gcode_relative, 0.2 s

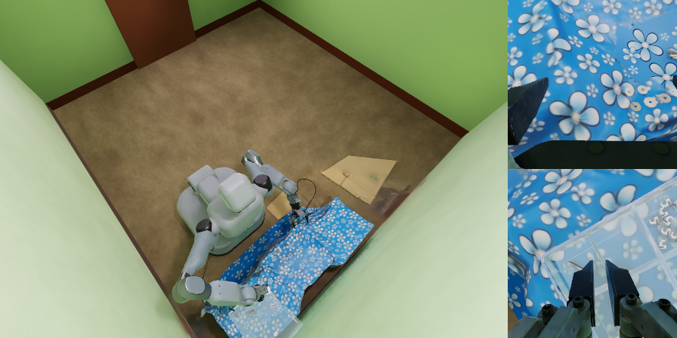R 428 -161 118, 15 31 -94, 90 -43 0, 11. L 295 320 108, 77 -26 -59, -29 -96 4, 101. Camera 440 -253 1860, -36 31 -88, 66 76 0

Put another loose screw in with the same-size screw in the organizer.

T1 G91 G1 X-6.1 Y27.7 Z-0.3 A-0.1 B-0.3 C0.9 S11.5
